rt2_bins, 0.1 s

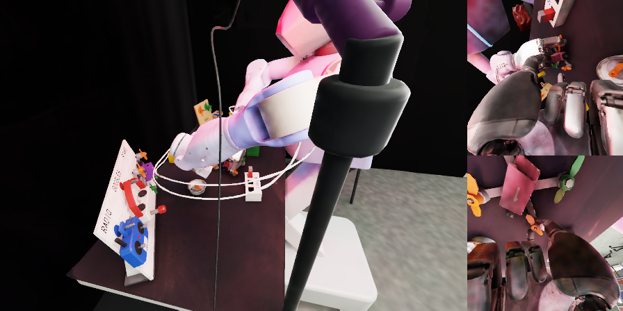R 340 94 35, 14 -7 -99, -52 -86 -1, 13, tips -47 -78 196, -45 -99 196, -28 -75 101, -8 -76 93, 11 -84 84. L 404 183 138, -58 -50 -65, 81 -29 -51, 51, tips -53 65 197, -52 128 197, -28 79 96, -7 80 91, 13 87 82. Camera 236 816 597, 12 -82 -55, -99 -15 0

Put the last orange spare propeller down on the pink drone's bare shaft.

0 128 128 128 128 128 126 178 127 130 129 128 127 128 128 128 128 128 128 128 128 128 128 128 128 128 128 128 128 123 128 128 128 128 128 128 128 128 128 128 128 128 128 128 128
